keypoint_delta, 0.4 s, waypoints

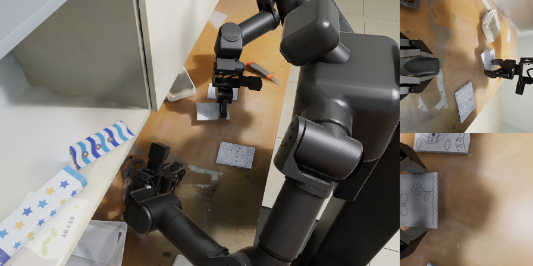R 80 933 956, -10 99 -1, 5 0 -100, 92. L -77 911 666, 39 54 74, 88 0 -47, 33. Camera 962, 0 74 67, 100 0 0

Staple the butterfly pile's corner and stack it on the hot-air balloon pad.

R529503588511499492487500515 L500500500480500511520500489
